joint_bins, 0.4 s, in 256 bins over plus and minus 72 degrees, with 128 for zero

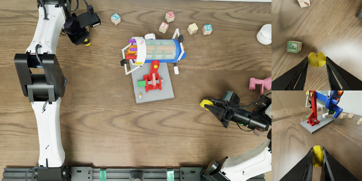R joints -41 111 44 -48 -68 -115, 259 -266 59, 48 80 -35, 85 -52 -4, 22. L joints 0 145 132 -68 15 58, 526 211 56, 14 -25 -96, -85 -53 1, 45. Camera 40 33 856, 32 -3 -95, 0 -100 4

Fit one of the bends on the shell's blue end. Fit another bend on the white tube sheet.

139 135 153 111 142 195 0 131 104 91 161 156 74 0
